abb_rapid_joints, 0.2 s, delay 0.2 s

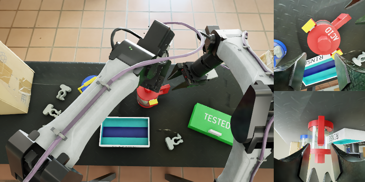R joints 3 126 103 -73 -27 72, 387 -106 87, -11 44 -89, -95 -31 -4, 41. L joints -33 107 99 -57 -3 -8, 353 2 163, 39 -18 -90, -42 -91 0, 56. Camera 102 30 702, 38 1 -93, 1 -100 0
T_ROB_R: MoveAbsJ [2.7,126.1,102.9,-72.8,-26.7,72.3], vmax, fine, tool0;
T_ROB_R: g_MoveTo 41.0;
T_ROB_L: MoveAbsJ [-33.2,107.1,98.6,-56.6,-3.4,-7.9], vmax, fine, tool0;
T_ROB_L: g_MoveTo 56.3;

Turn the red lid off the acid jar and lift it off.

T_ROB_R: MoveAbsJ [3.1,127.2,104.1,-74.8,-28.8,73.5], vmax, fine, tool0;
T_ROB_R: g_MoveTo 40.1;
T_ROB_L: MoveAbsJ [-34.0,107.9,99.2,-56.4,-3.4,-7.0], vmax, fine, tool0;
T_ROB_L: g_MoveTo 55.9;
